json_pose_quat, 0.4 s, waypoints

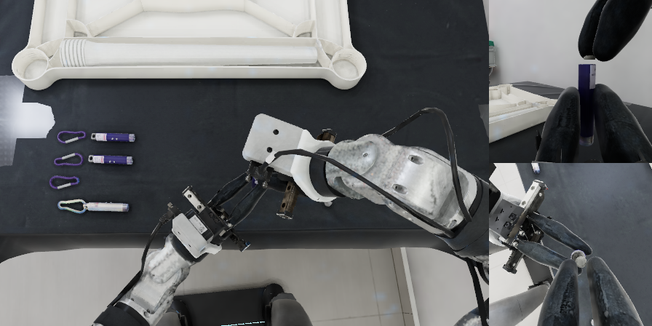R 278 -65 172, 23 51 -83, 91 -41 -1, 8. L 277 -50 134, 55 -76 35, -81 -59 1, 12. Camera 149 -8 719, 26 -5 -96, -11 -99 3
{"right": {"position": [0.278, -0.065, 0.172], "rotation": [0.162, -0.804, -0.518, -0.245], "gripper": 0.008}, "left": {"position": [0.277, -0.050, 0.134], "rotation": [0.375, 0.510, -0.257, 0.730], "gripper": 0.012}}

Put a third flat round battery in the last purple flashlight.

{"right": {"position": [0.279, -0.061, 0.172], "rotation": [0.162, -0.800, -0.522, -0.248], "gripper": 0.005}, "left": {"position": [0.277, -0.049, 0.135], "rotation": [0.375, 0.510, -0.256, 0.730], "gripper": 0.000}}
